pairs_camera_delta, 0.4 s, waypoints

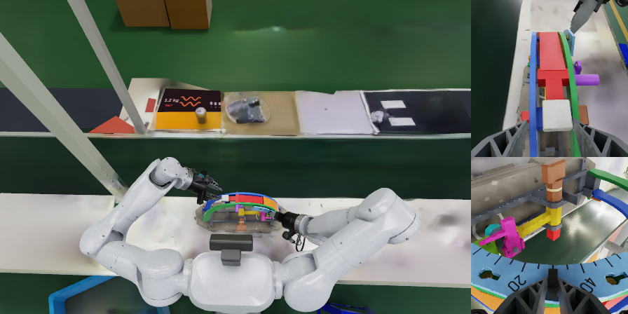R 152 240 1163, -62 -10 77, -70 -38 -61, 7. L -68 153 1131, 75 38 54, -3 84 -54, 35. Camera 1317, -2 -53 -85

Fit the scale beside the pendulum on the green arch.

R: position x=+0 y=-3 z=+2 rotation rx=-0.1 ry=+0.0 rz=-0.1 grip=-7 | L: position x=+0 y=+1 z=+1 rotation rx=+0.1 ry=+0.0 rz=+0.5 grip=-1
